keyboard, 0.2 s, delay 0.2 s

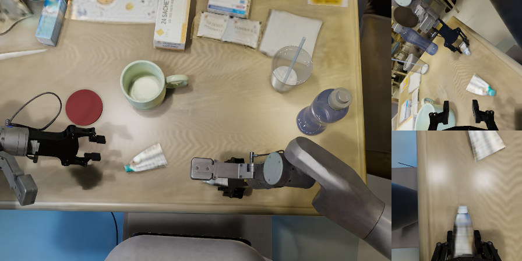R 67 1093 104, -43 90 2, 6 0 100, 36. L -209 978 157, 90 43 -1, -33 67 -66, 39. Camera 1109, 0 98 20, 100 0 0

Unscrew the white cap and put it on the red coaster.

R> a10 r24 w1 j2 x36 L> d20 f7 k3 l2
